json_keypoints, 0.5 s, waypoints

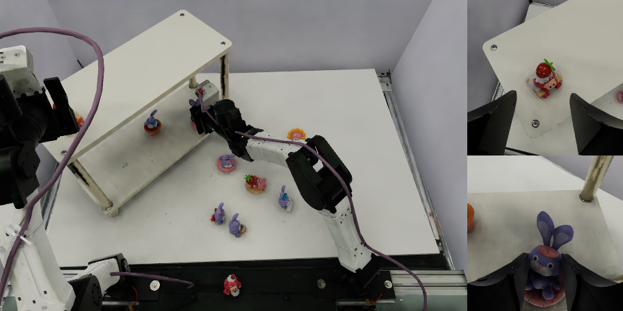R 488 116 110, 74 63 -25, 65 -76 3, 37. L 239 358 434, 88 20 -43, 22 -97 0, 64. Camera -165 9 952, 51 0 -86, -1 -100 0
{"right": {"points": [399.2, 41.0, 140.0, 469.3, 137.5, 108.8, 506.2, 94.7, 110.5]}, "left": {"points": [132.8, 334.2, 485.2, 248.0, 317.4, 434.1, 229.0, 399.6, 433.8]}}

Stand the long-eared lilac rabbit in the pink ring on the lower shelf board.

{"right": {"points": [399.9, 41.6, 141.8, 458.1, 152.5, 111.0, 519.5, 80.9, 113.8]}, "left": {"points": [135.2, 334.9, 485.1, 250.0, 317.9, 433.0, 231.1, 400.1, 432.7]}}
